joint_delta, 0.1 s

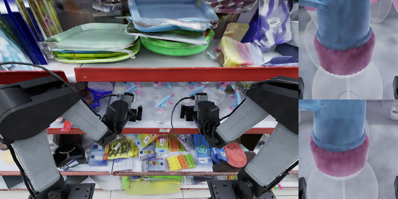R joints 26 100 16 61 24 9, 357 -216 51, 94 -1 -34, 0 -100 1, 97. L joints -40 108 30 56 -25 -9, 366 94 52, 92 -22 -34, -23 -97 -1, 98. Camera -78 11 546, 70 -1 -71, -2 -100 0

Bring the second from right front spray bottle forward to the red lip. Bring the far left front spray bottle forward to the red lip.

R501505502504498499501 L500500500500500500501
